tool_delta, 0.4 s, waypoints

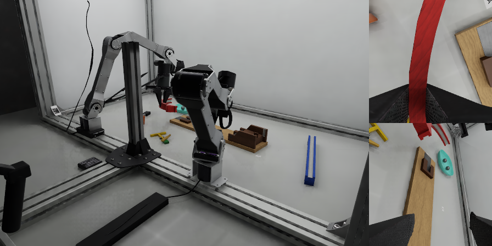R 102 327 1008, -11 39 91, 36 -84 40, 55. L -106 392 1254, -7 98 -18, 94 12 32, 14. Camera 500, 0 36 93, 100 0 0

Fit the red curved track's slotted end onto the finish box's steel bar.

R531478531514522461499 L415509489493489547486
